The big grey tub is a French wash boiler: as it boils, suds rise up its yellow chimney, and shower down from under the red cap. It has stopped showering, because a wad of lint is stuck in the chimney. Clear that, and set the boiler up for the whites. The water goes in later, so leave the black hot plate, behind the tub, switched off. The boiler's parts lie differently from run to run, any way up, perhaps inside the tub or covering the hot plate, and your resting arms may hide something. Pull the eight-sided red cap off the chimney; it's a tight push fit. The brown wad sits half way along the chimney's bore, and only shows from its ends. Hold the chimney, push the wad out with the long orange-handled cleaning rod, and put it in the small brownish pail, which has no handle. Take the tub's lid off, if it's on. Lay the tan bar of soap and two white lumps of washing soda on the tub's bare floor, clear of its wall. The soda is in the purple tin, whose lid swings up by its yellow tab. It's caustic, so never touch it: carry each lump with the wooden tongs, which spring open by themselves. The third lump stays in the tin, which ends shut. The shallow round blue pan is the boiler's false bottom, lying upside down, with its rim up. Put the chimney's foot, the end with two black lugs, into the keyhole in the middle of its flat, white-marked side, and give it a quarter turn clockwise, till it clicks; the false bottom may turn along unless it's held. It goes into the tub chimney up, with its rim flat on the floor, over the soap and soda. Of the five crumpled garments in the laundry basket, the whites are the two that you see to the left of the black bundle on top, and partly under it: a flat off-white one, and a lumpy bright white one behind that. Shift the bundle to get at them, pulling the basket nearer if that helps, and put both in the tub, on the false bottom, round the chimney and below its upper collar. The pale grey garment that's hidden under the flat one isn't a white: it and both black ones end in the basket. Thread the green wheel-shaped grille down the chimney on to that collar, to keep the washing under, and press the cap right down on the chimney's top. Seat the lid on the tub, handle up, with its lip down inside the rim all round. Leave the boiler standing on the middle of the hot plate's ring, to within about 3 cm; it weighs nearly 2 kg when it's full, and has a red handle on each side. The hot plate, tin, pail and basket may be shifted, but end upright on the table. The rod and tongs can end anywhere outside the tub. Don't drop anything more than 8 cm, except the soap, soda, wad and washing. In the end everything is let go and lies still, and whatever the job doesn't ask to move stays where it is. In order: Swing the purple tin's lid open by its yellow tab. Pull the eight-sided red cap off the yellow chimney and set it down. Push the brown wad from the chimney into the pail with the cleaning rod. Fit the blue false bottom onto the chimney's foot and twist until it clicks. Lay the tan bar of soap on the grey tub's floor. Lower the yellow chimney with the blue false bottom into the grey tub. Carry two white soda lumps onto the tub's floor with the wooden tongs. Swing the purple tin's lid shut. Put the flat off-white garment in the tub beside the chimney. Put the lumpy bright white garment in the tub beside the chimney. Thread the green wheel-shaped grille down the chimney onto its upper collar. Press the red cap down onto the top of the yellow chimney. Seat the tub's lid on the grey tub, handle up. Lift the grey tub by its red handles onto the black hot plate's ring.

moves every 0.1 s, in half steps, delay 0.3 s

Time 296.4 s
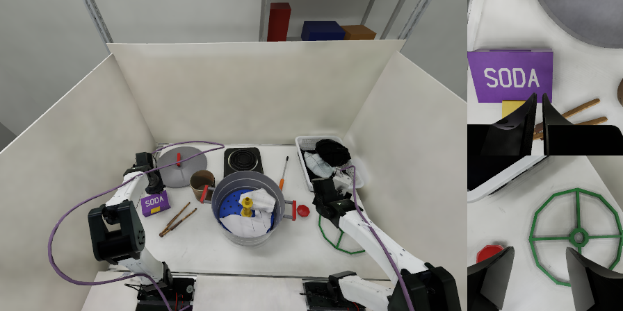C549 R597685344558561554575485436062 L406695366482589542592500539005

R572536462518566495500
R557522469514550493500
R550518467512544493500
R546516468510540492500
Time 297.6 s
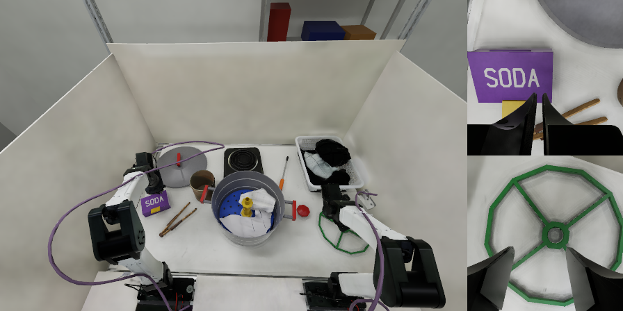C549 R614701334574563521527500404062 L406695366482589542592500539005

R529502471497518486500
R525500475495514486500
R523494479495512486500
R523492481495510486500
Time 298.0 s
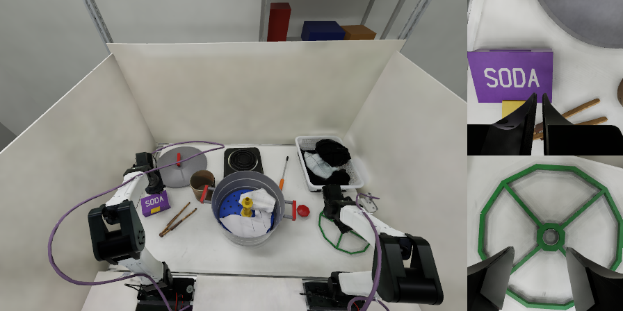C549 R615703333575564517521502402062 L406695366482589542592500539005

R523490481495508486500
R521490483495508484500
R519490483495506486500
R515492487495506488500
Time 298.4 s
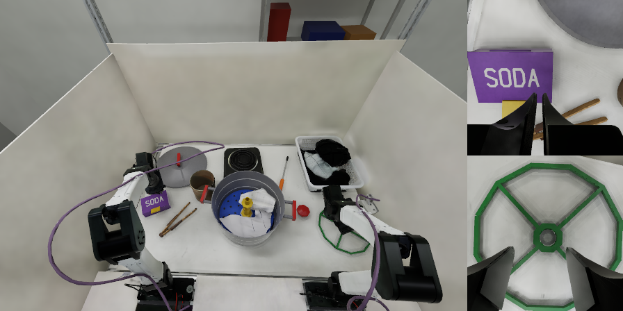C549 R616704332575564515518502402062 L406695366482589542592500539005

R510494492498504492500
R506494496498502494500
R504496498
R500498500
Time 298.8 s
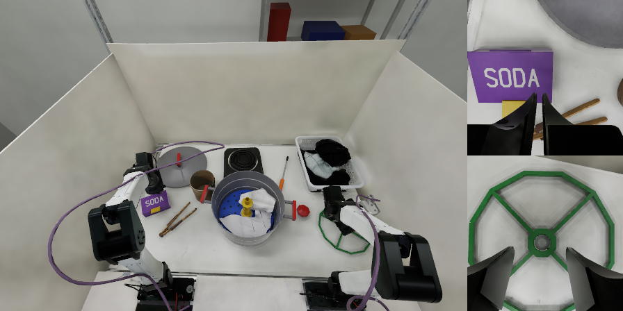C549 R618704330578561512516499401062 L406695366482589542592500539005

hold
hold
hold
hold
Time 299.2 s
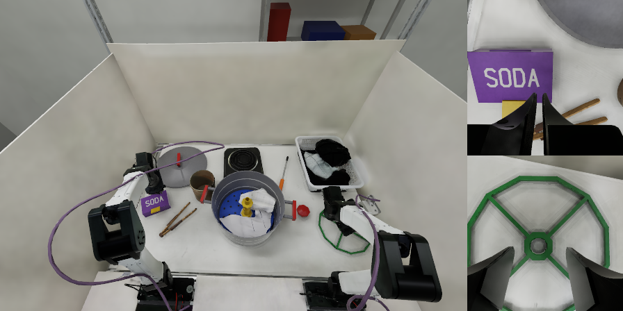C549 R618703329580559511515498401062 L406695366482589542592500539005

hold
R502518506
R506534508502498502500
R507542510
R507540514
R503530520508498502500
R501526522508498502500
R501524516508498504500
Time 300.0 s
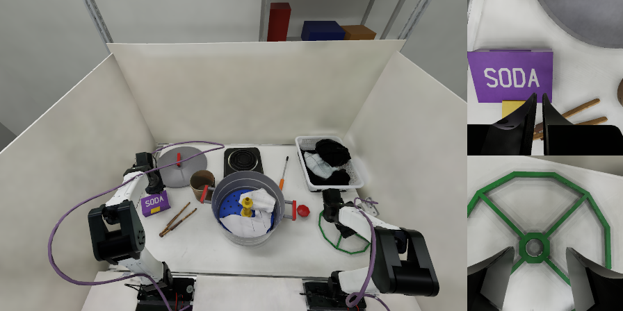C549 R619707328580559509514496401062 L406695366482589542592500539005

R501522514506498504500
R501520514506498504500
R499520514504496504500
R497522512504496504500
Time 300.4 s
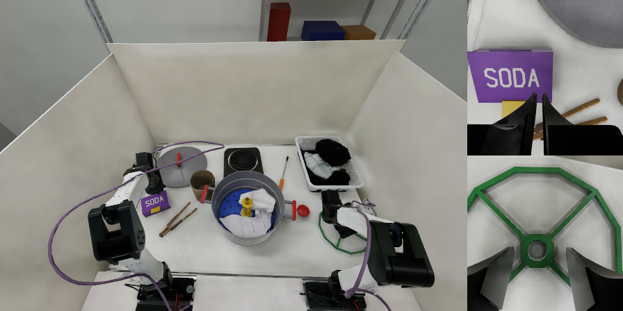C549 R620711329580559510514497401062 L406695366482589542592500539005

R497518510504496504500
R497512510504498504500
R497506512
R497506510
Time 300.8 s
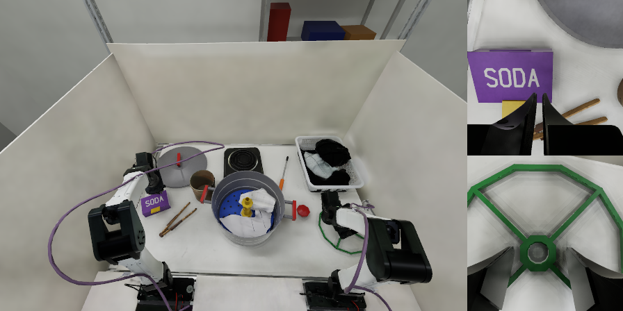C549 R620714330580559510514498401062 L406695366482589542592500539005

R497504510
R497504512
R497504510
R496504508
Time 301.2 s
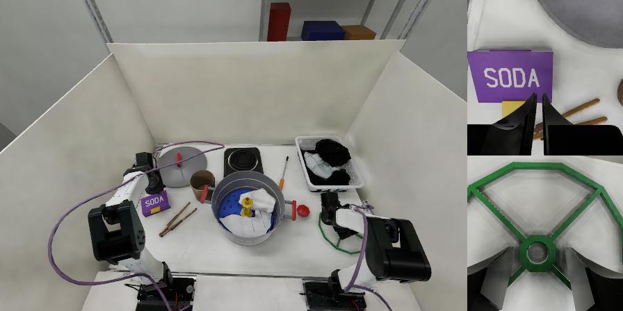C549 R620714330580559511514498401062 L406695366482589542592500539005

R498502506
hold
hold
hold
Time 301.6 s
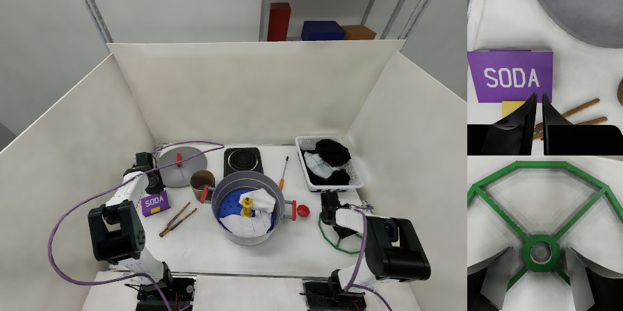C549 R620715331580559512515500401062 L406695366482589542592500539005

hold
R500498500500500500468
R500498500500500500468
R500498500500500500477
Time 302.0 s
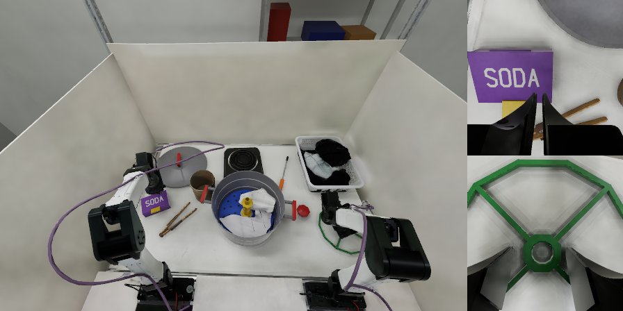C549 R620715331579560512515500401062 L406695366482589542592500539005

R500498500500500498489
R500498500500500498489
R500498500500500498489
R500480500
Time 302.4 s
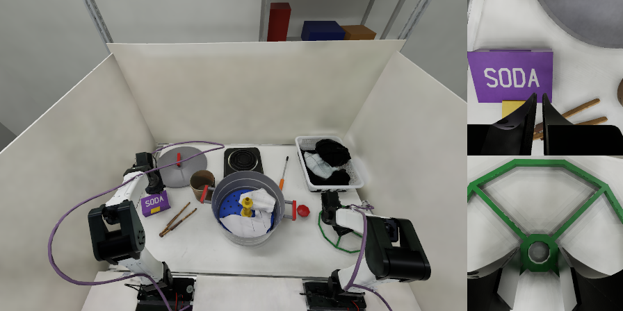C549 R620715331579560512515500401042 L406695366482589542592500539005

R502460500
R502448500
R502438502
R500444502
R500456496
R500470494
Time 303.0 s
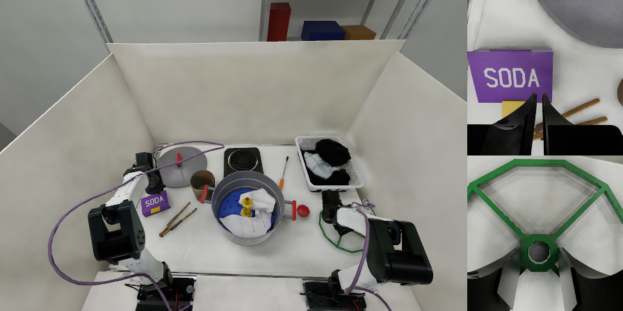C549 R620712331579560512515499401042 L406695366482589542592500539005

R502478496
R502482498
R502482502
R502482504
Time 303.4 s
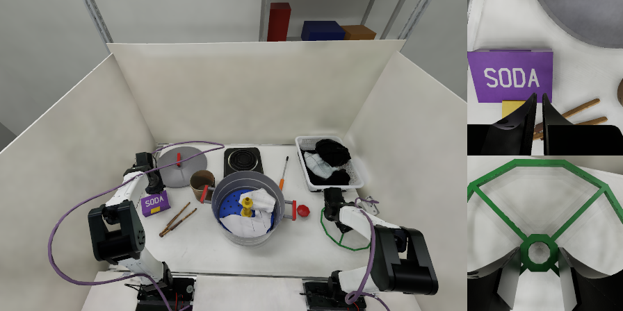C549 R620707331579560512515499401042 L406695366482589542592500539005

R502482504
R502484506
R502488504
R502494502
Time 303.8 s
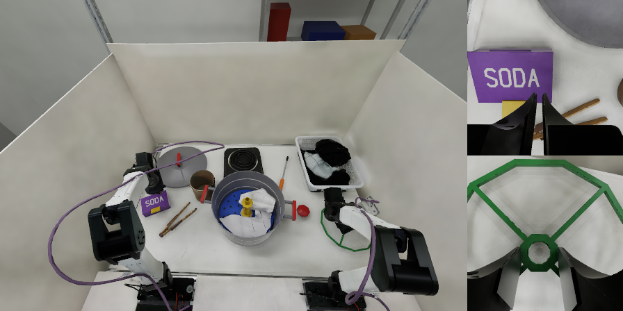C549 R619707330579561511515498401042 L406695366482589542592500539005

hold
hold
hold
hold
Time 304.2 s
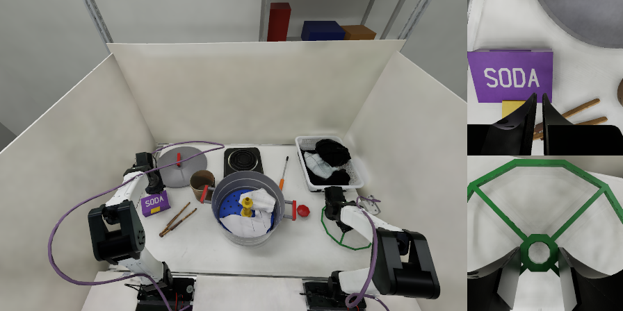C549 R620705331579560512515500401042 L406695366482589542592500539005

R498468498
R496438498
R484402503502494500490
R472384503500488500490
R450394503494472502490
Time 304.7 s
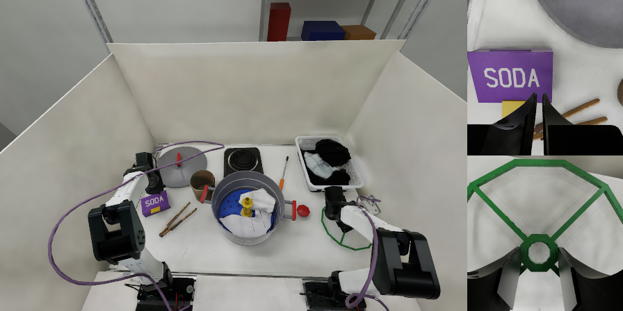C549 R620703331579560512515499401042 L406695366482589542592500539005

R436410501488460503490
R428438498482450503490
R426456502482446503490
R422470506484442505490
